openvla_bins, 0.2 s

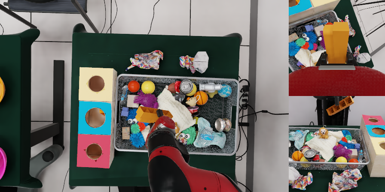R 37 73 727, -9 -45 89, 45 -81 -36, 37. Camera 1031, 1 1 -100

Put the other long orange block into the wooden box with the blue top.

115 121 132 135 119 143 2
